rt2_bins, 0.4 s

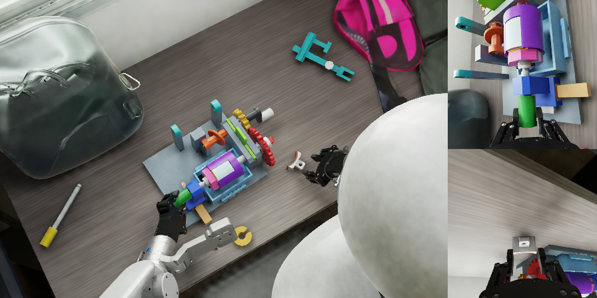R 254 -153 57, 45 24 -86, -48 88 0, 35. L 335 142 72, 61 -51 -60, -71 -3 -70, 24. Camera 52 198 1220, 27 -16 -95, -51 -86 0

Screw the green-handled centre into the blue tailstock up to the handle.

0 128 128 128 128 128 128 129 128 127 127 131 72 128 255
